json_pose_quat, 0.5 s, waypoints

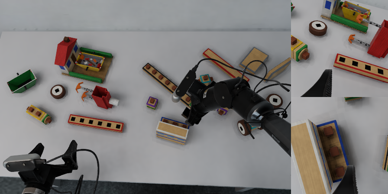R 303 -97 112, 21 31 -93, 84 -54 1, 57. L 173 286 144, 92 -8 -39, 1 -97 23, 100. Camera 1 -6 849, 41 6 -91, 1 -100 -6
{"right": {"position": [0.303, -0.097, 0.112], "rotation": [0.089, -0.861, -0.470, -0.171], "gripper": 0.057}, "left": {"position": [0.173, 0.286, 0.144], "rotation": [0.093, 0.831, 0.066, 0.544], "gripper": 0.100}}

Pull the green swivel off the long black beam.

{"right": {"position": [0.336, -0.132, 0.076], "rotation": [0.049, -0.909, -0.397, -0.121], "gripper": 0.050}, "left": {"rotation": [0.093, 0.831, 0.066, 0.545]}}
